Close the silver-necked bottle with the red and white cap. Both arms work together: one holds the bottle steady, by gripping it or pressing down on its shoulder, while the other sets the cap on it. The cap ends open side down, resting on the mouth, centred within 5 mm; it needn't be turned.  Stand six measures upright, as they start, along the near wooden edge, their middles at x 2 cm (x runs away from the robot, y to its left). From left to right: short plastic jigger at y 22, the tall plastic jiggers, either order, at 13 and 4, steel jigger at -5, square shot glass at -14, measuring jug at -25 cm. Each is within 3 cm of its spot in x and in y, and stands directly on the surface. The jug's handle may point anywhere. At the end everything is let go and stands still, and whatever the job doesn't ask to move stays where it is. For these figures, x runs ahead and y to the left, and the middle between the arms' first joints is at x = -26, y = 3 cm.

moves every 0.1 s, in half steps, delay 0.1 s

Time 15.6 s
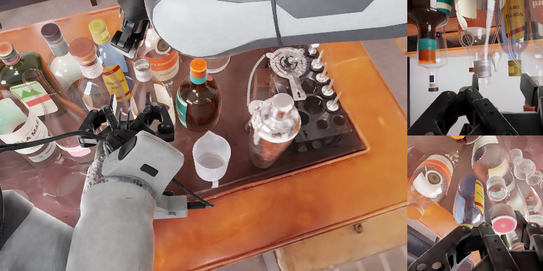C565 R471620347473596510465500406031e594538285 L470630330491541591400498491053e470566175

L520512525500496496500
L518510525500496496500
L517512522500496496500
L517512522500496496500
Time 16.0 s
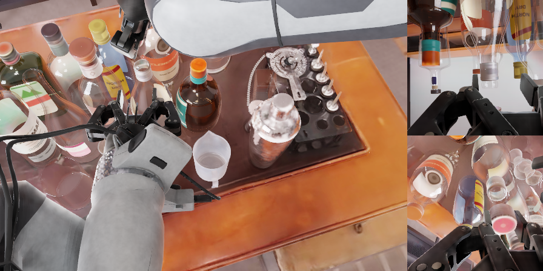C565 R472620347473596510465500406031e594538285 L472632333491541591400498491053e471568177

L514510519500496496500
L511508515501496496500
L506506511501496496500
L505504509500496496500
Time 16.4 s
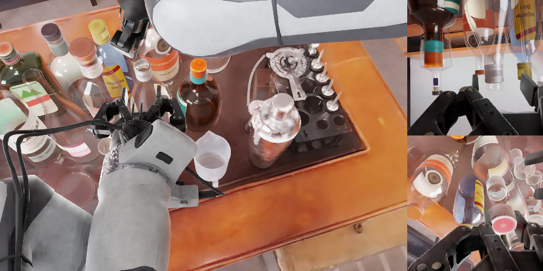C565 R472619347473596510465500406031e594538285 L473632334491541591400498491053e471569178

L503504508500496496500
L504504506500496494500
L504504506
L503504503
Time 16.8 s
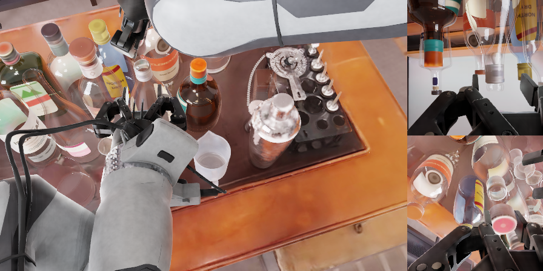C565 R472619347473596510465500406031e594538285 L474632335491541591401499490053e472569178

hold
hold
hold
hold
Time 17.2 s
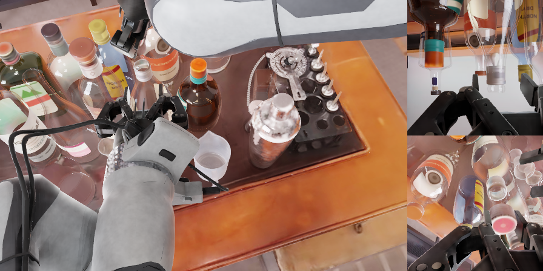C565 R472619346473596510465500406031e594538285 L474633335490541591401500489053e472570179

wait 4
L494508519
L492514536
L492514536
L494514543
L499512540
L504512538
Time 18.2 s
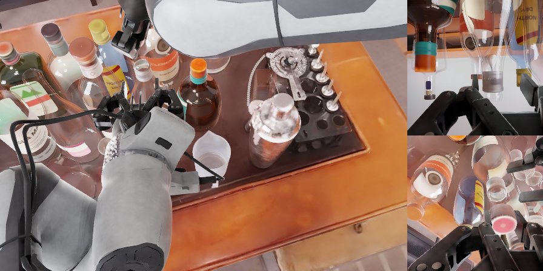C565 R472619346473596510465500406031e594538285 L472635340489541590401501487053e472571184

L507508526
L507506525501506503500
L507504520501506503500
L507504520501506503500
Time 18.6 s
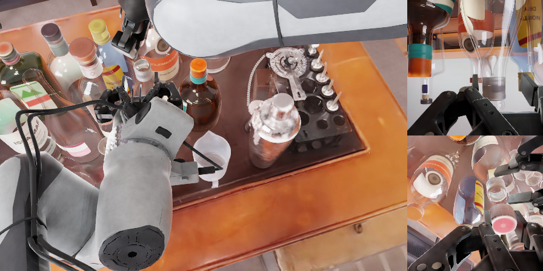C565 R472619346473596510465500406031e594538285 L471637344488542590401501487053e472573188

L507506520501506503500
L506506522501506503500
L506506522501506503500
L506504517501506503500
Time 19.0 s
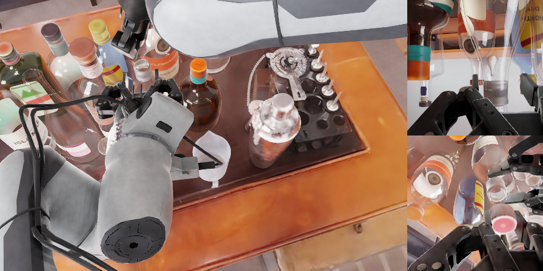C565 R472619346473596510465500406031e594538285 L471638347488542590401501487053e472574191

L506502513501506503500
L508500507501506503500
L509498504501506503500
L508498501501506503500
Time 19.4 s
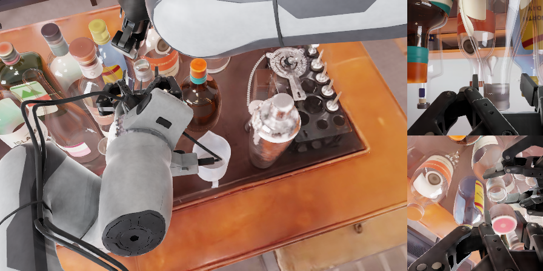C565 R472619346473596510465500407031e594538285 L471639348488542590401501487053e472574193

L507498503501506503460
L506498502501506503460
L504498501502504501460
L502498501502504501460
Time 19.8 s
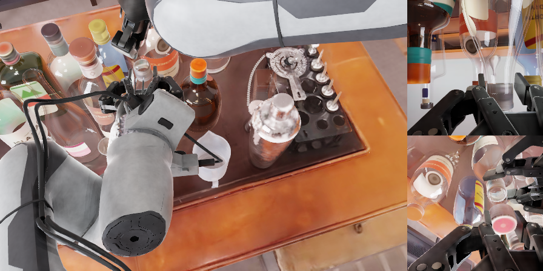C565 R472619346473596510465500407031e594538285 L472639348489541590401500488038e472574193

L500498500500502500463
L500498500501500498463
L498498499501500498463
hold
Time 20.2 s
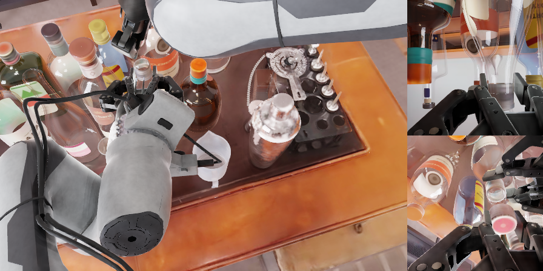C565 R472619346473596510464500407031e594538285 L472639349490541591401500490036e472574193

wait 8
R499506502
R499512502
R499514502
R497518501
R496520500
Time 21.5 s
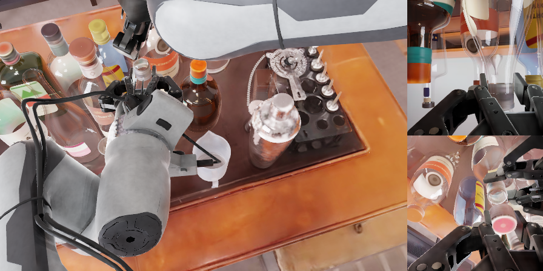C565 R472620347473596510464500407031e594538285 L472639349491541591401500490036e472575193

R496518500
R495520502
R493522501
R492520503
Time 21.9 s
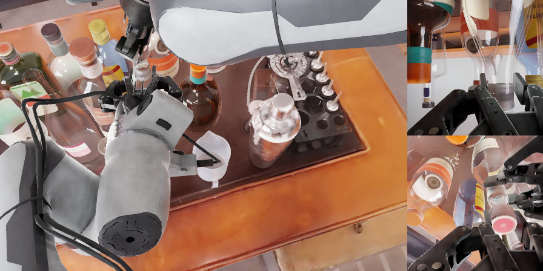C565 R473623346473596510464500407031e594538285 L472639349491541591401500490036e472575193

R490522503
R490524503
R490524503
R490526503
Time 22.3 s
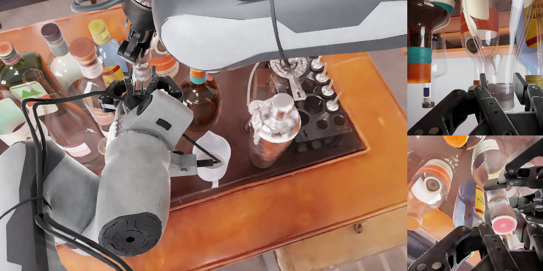C565 R473625346473596510464500407031e594538285 L472639349491541591401500490036e472575193

R490526504
R490526504
R490526504
R490530503
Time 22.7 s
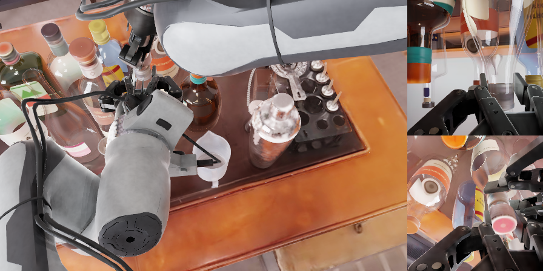C565 R473627346472595510464499407031e594538286 L472639349491541591401500490036e472574193

R493532501
R495534502
R495536502
R494532504 L496498500
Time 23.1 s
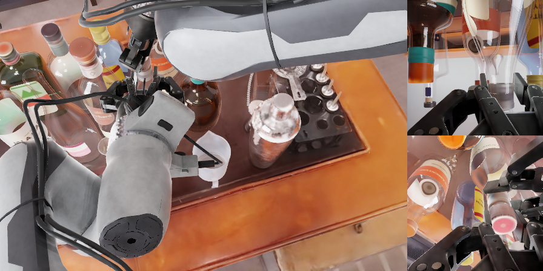C565 R472629346472595510464499407031e593539286 L472639348491541591401500490036e472574193

R494530504 L495498502
R497526503 L496500500
R497526503 L497500501
R499526504
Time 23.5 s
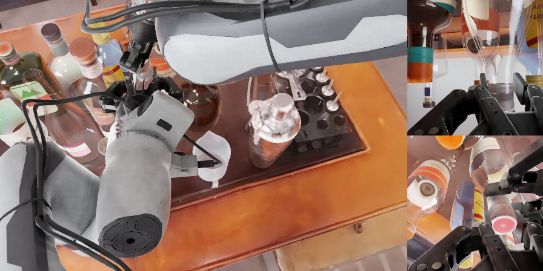C565 R472630346471595510464499407031e593539287 L472639348491541591401500490036e472574193

R499526504
R499526504
R499526504
R500500500500500500490
hold
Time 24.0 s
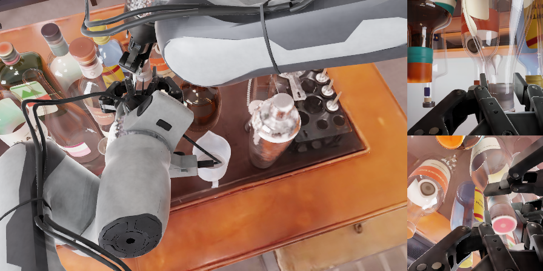C565 R472630346472595511464500407031e593539287 L472639348491541591401500490036e472574193

hold
hold
R500500500500500500523
R500500500500500500523
R500500500500500500523
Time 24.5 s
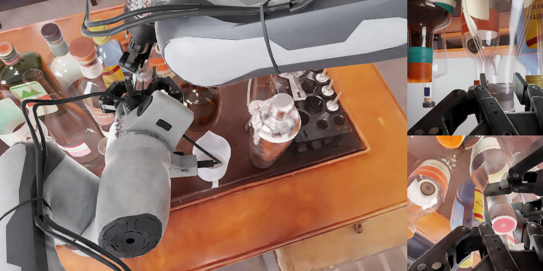C565 R472630346472595511464500407035e593539287 L472639348491541591401500490036e472574193

R500498500500500500515
R497496501500500500505
R496496500
R496496500
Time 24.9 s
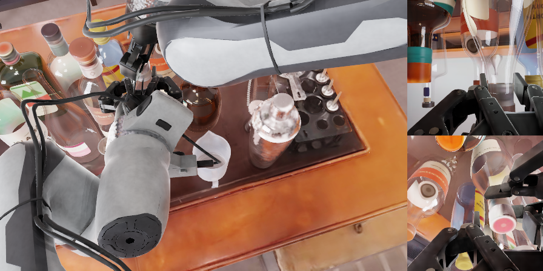C565 R472631346472595510464500407053e593539287 L472639348491541591401500489036e472574193

R496496500
R497496501
R499496504
R499498504
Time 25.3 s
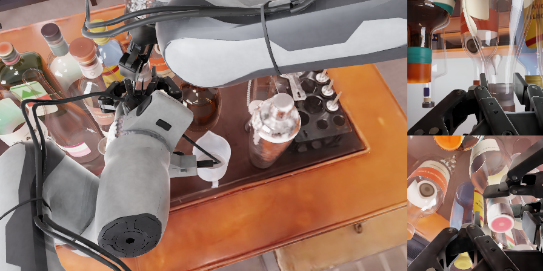C565 R472631346472595510464499407053e593539287 L472639348491541591401500490036e472574193

hold
L502498501500500500514
L502498501500500500514
L502498501500500500514
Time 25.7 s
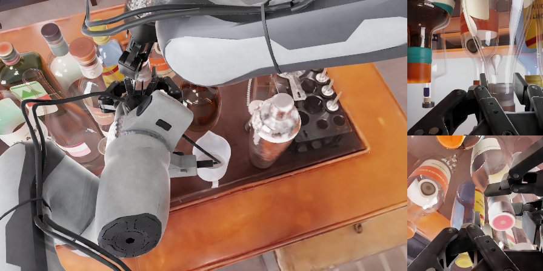C565 R472630346471595511464500407053e593539287 L472639348491541591401500490039e472574193

L500502500500500500508
L501510496
L501514496
L501514496
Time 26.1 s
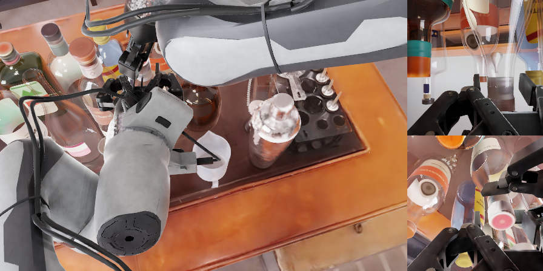C565 R472630346472595511464500407053e593539287 L472637349491540591401500490050e472574193

L501512496
L499508497
L496506499
L496502500
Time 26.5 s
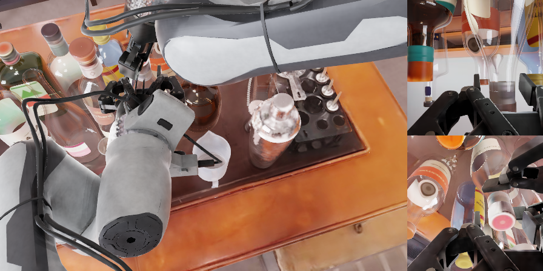C565 R472630346472595510464500407053e593539287 L472638349491541591401500490050e472574193

R514478497 L496502500
R527456496
R555448498501508498500 L499496487497500501500
R582446500499518497500 L502492473496500500500
R587456498497520497500 L504490469
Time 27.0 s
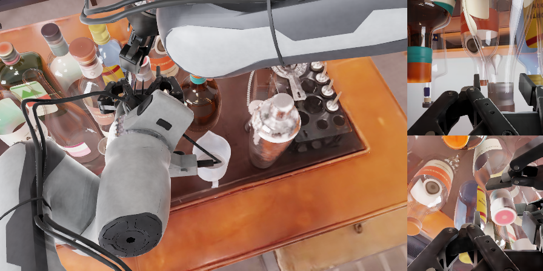C565 R475625348472595511461500408053e595537285 L472639348490541591401500490050e472574192

R598482498496530494500 L505486455487498499500
R601502500495538491500 L504482448479498498500
R603518502493544491500 L502480441471498497500
R598524507493548491500 L503482439465500497500
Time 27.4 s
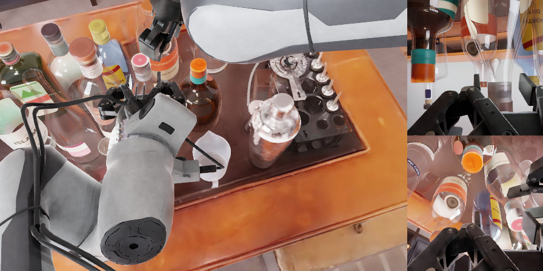C565 R484623350477596513449500414053e599534281 L472638344489545589401500488050e471570190

R593524509493550491500 L500486440459502494500
R589522510493550491500 L498490441457502494500
R586522511495550491500 L496496445457502494500
R584520510495550491500 L493500448458502492500
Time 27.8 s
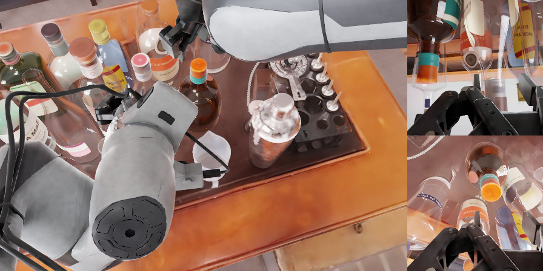C565 R495628353485598513430499429053e601533279 L472637338488559580401499486050e462556189

R582520511495550491505 L494506450460504493500
R582520511494550493505 L494512455460504493500
R579520512494550493506 L494516461460504493504
R579522512492550493500 L490516470460504493500
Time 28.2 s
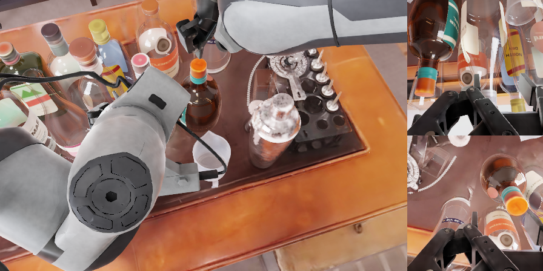C565 R505632356492599511414499449058e602532279 L471639332489574566401499485051e452545191

R580524510491550494500 L488514480462504493505
R578526510491550496500 L488510487464502492500
R578530510490550498500 L486510492464502492500
R576534509488550497500 L485512494464500492500
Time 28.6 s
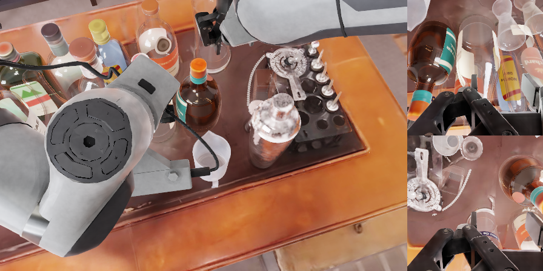C565 R515636359498600509404501472060e603532280 L469643328492586550401499485056e442539197

R579544508487550501507 L484518498464500492500
R576554509486552503507 L481524499465500495500
R567568505488542504505 L480526501471500497506
R552574504490532504500 L481526503477498497506
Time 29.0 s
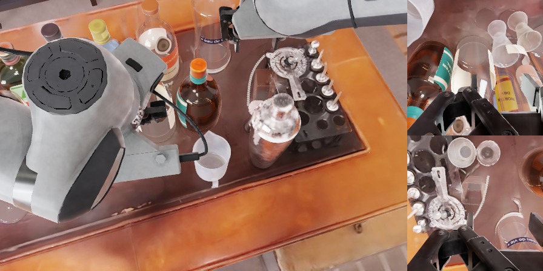C565 R526642363502600504400502496067e604533282 L466647326495594533401500485057e436537203

R538572502493522506500 L484524507483498500500
R525560501495516507500 L486522507488498502500
R514550497497510507500 L485524511492498503500
R508540497500508506500 L484526513
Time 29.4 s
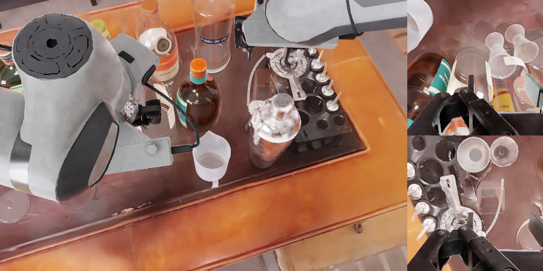C565 R532652364503600500400503506067e604534285 L465650325498597524401502485062e435538207

R504534495500506506500 L483528515
R502530494501504507500 L483526517
R503526497502504505500 L484522517
R505524498502504505500 L484520517
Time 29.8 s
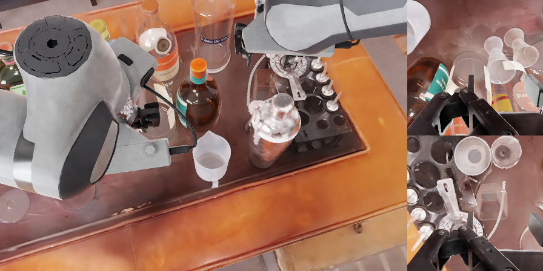C565 R532657364502600499400502507067e603535287 L464652325498598522401502485062e436539208

R505524498 L486520520500498504500
R506524500 L486520520
R507520499 L486516520
R506514500 L486512518
